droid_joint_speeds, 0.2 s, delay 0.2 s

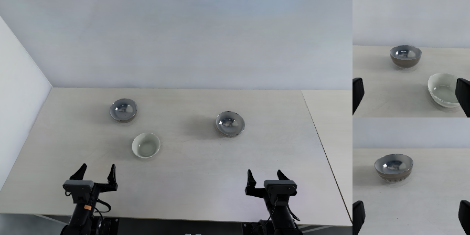R joints 3 2 0 0 21 2, 180 -298 186, 95 1 -30, 1 -100 -1, 100. L joints -1 -3 0 -5 17 2, 181 295 213, 98 -2 -19, -2 -100 2, 100. Camera -88 4 936, 56 2 -83, 2 -100 -1

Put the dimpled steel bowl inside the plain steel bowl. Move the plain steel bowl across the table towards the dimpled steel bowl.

[0.01, 1.08, -0.45, 0.03, 0.05, 0.08, 0.06, 0.06, 1.14, -0.46, -0.09, 0.05, -0.03, 0.06]
